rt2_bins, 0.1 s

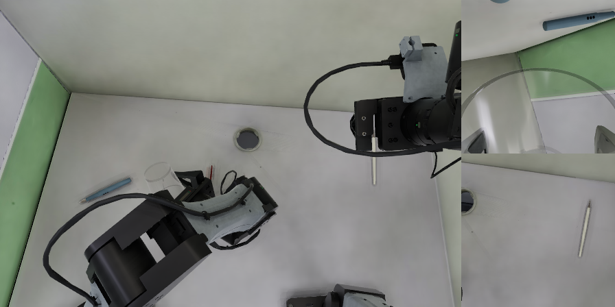R 279 -270 311, 47 0 -88, 2 -100 1, 98. L 264 102 87, 57 76 -32, -72 65 25, 66. Camera 63 -19 765, 37 -2 -93, -7 -100 0

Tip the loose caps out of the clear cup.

0 128 128 128 128 128 128 0 130 128 128 118 128 131 113
